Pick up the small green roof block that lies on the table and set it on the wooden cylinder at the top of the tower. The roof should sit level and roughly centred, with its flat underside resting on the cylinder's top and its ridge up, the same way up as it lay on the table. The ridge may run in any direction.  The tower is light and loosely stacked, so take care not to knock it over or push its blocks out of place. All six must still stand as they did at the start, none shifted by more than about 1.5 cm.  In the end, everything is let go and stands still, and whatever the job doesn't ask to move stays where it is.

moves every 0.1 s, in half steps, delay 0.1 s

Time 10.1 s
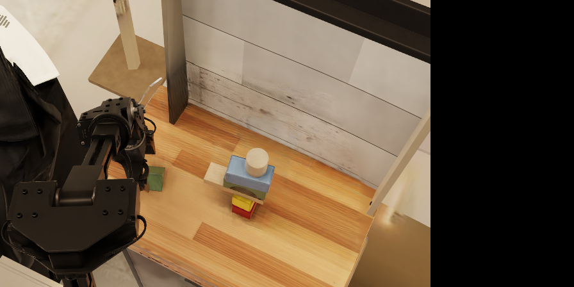C565 R475712338506600497493498400051

R518494499506596503500
R510494500502602498500
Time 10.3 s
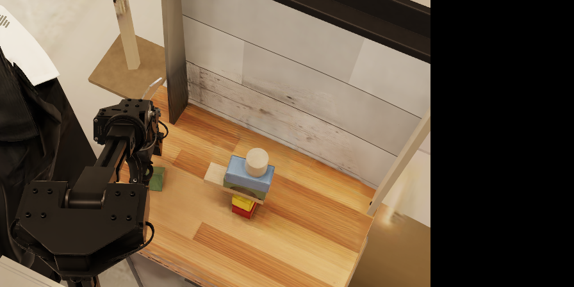C565 R476712338500600498468498405051

R506496499500602498500
R506496499500602500500
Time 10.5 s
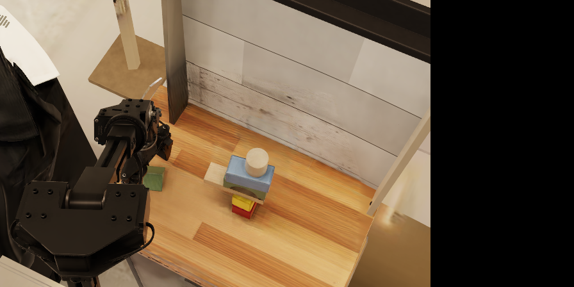C565 R476712338500600499434499425051

R506496499502600498500
R508496500502602498500
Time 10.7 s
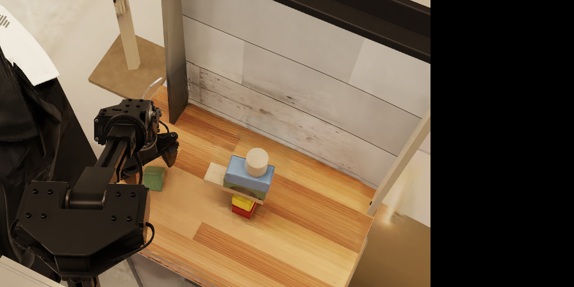C565 R476712338499600499410499456051

R508496500500602500500
R508496500500556500500
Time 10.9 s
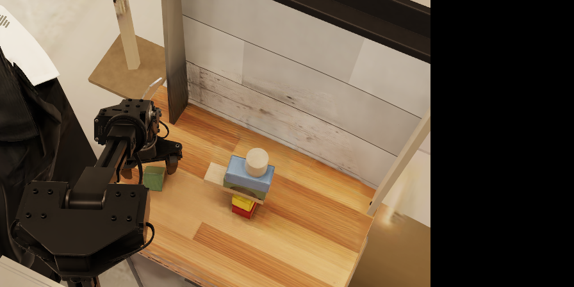C565 R476712338499600499400499494051

R508496500502512498500
R506496499
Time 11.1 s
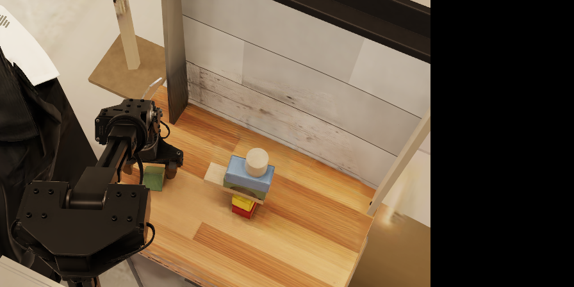C565 R476712338499600499400499509051

R506496501
R506496501
R506496499
R506496501
R506496501
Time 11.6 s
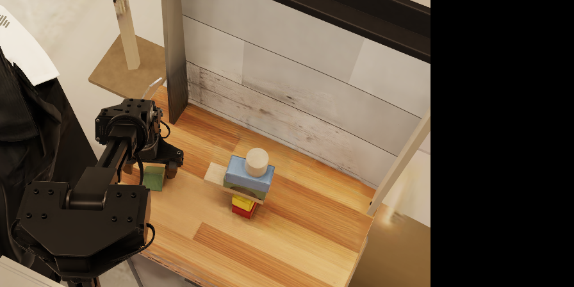C565 R476711338499600499400499509051

hold
hold
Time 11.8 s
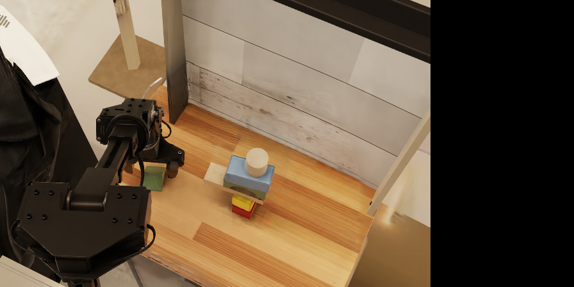C565 R476711338499600500400499509051

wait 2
R500514498
R498524498
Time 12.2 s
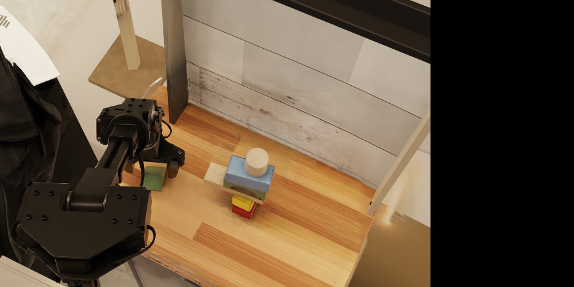C565 R476711338499600500400499510051

R500526498
R500526498
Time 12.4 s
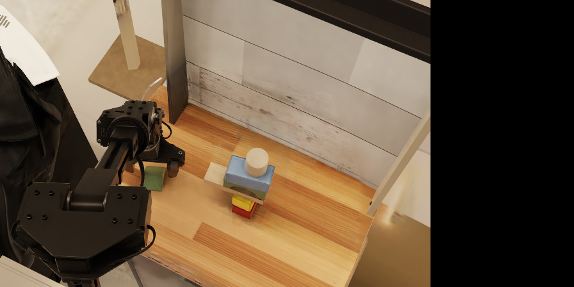C565 R476712339499600502400499510051

R501524496
R501518496
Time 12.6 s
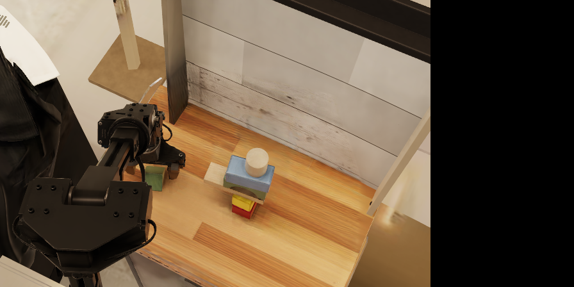C565 R476714339499600502400499510051

R501516496
R500518498
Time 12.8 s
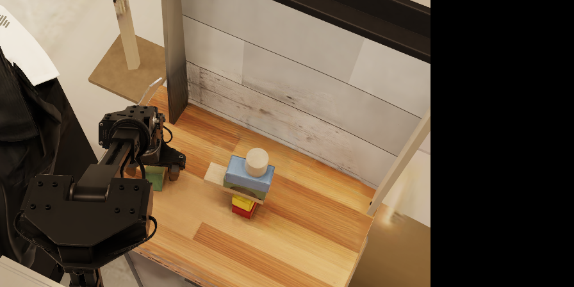C565 R477715339499600502400499510051

R500522498
R501518496
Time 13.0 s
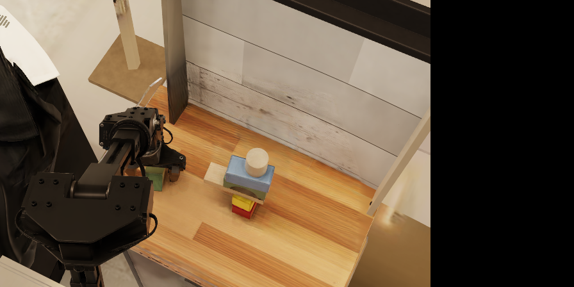C565 R477716339499600502400499510051

R501512496498498502495
R500508498498498502495
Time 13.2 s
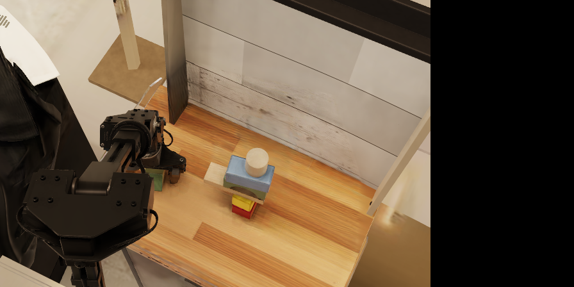C565 R477717338499600502400499510050

R500506498498500500490
R498506498498500500490
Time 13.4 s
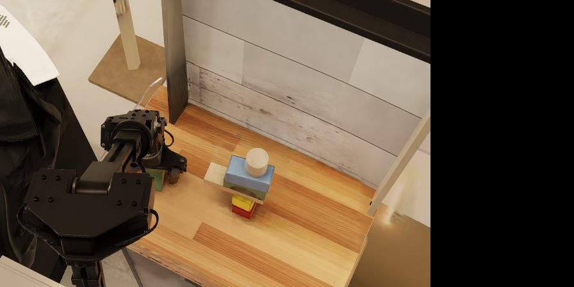C565 R477718338499600502400499510045

R498506500498500502490
R498504498498498502490
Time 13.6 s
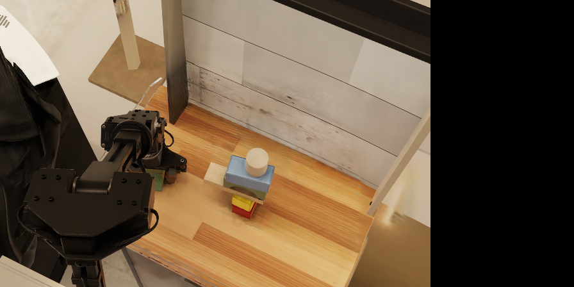C565 R477718338499600501400499510038

R500502500500500500490
R500500502500500500490
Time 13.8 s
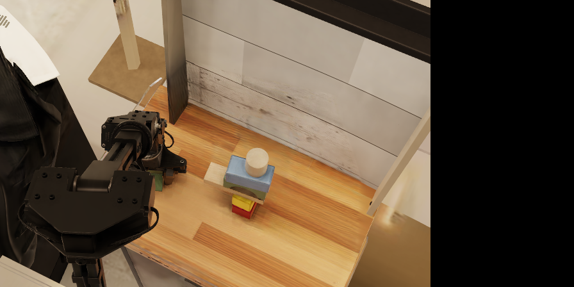C565 R477718338499600501400499510031

R500500500500500500490
R498502498500500500495
